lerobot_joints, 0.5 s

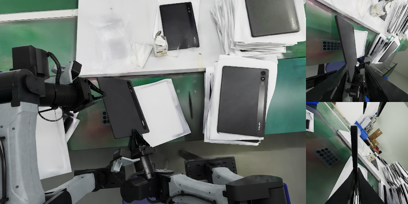R joints 89 87 31 22 71 -13, 166 66 136, 95 24 -18, 30 -65 70, 5. L joints 5 89 94 -90 34 -12, 280 160 243, 10 -55 -83, 24 -80 56, 41. Camera 145 1 766, 20 -2 -98, -8 -100 0
{"right_j1.pos": 88.6, "right_j2.pos": 87.1, "right_j3.pos": 31.4, "right_j4.pos": 21.6, "right_j5.pos": 71.2, "right_j6.pos": -12.6, "right_grip.pos": 5, "left_j1.pos": 4.8, "left_j2.pos": 89.5, "left_j3.pos": 93.8, "left_j4.pos": -90.3, "left_j5.pos": 33.6, "left_j6.pos": -12.3, "left_grip.pos": 42}

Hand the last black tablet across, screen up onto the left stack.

{"right_j1.pos": 88.5, "right_j2.pos": 85.7, "right_j3.pos": 33.0, "right_j4.pos": 27.8, "right_j5.pos": 74.6, "right_j6.pos": -11.4, "right_grip.pos": 0, "left_j1.pos": 3.0, "left_j2.pos": 86.3, "left_j3.pos": 79.7, "left_j4.pos": -77.0, "left_j5.pos": 36.7, "left_j6.pos": -16.4, "left_grip.pos": 41}
